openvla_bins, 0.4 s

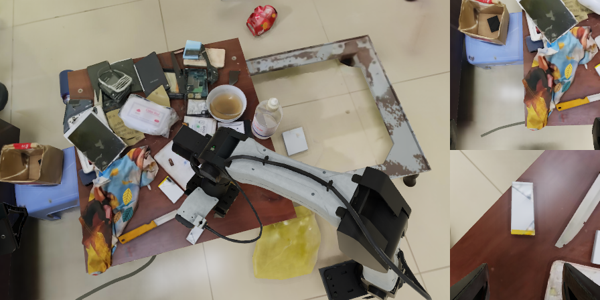R -43 134 678, -23 63 74, -85 -50 16, 54. L -363 110 437, -10 -13 99, 97 -23 7, 98. Camera 768, 1 -32 -95

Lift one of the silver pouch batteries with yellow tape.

114 155 159 128 127 128 138 128 128 128 128 128 128 255
